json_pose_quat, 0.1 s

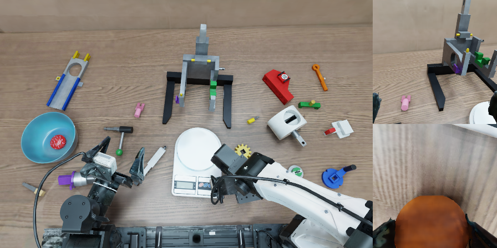R 147 -140 32, 2 -14 -99, 99 17 -1, 50. L 232 187 197, 94 -35 -6, -34 -94 7, 90. Camera 65 26 792, 35 0 -94, -3 -100 -1
{"right": {"position": [0.147, -0.140, 0.032], "rotation": [0.053, 0.644, 0.762, -0.049], "gripper": 0.050}, "left": {"position": [0.232, 0.187, 0.197], "rotation": [0.143, 0.721, -0.105, 0.670], "gripper": 0.090}}

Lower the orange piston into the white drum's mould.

{"right": {"position": [0.147, -0.139, 0.061], "rotation": [0.056, 0.647, 0.760, -0.044], "gripper": 0.009}, "left": {"gripper": 0.091}}
